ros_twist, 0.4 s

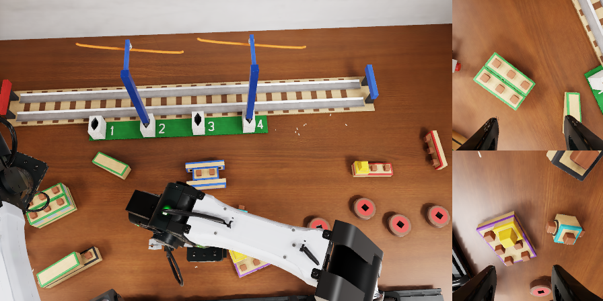R 149 38 130, 3 -23 -97, 100 -4 4, 41. L 256 401 216, 33 33 -88, 89 -41 18, 48. Camera 29 22 899, 37 -1 -93, -4 -100 0

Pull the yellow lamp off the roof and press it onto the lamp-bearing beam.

right_twist: {linear: {x: -0.049, y: -0.034, z: -0.060}, angular: {x: -0.10, y: 0.07, z: 0.54}}
right_gripper: {position: 0.041}
left_twist: {linear: {x: 0.000, y: 0.000, z: 0.000}, angular: {x: 0.00, y: 0.00, z: 0.00}}
left_gripper: {position: 0.049}
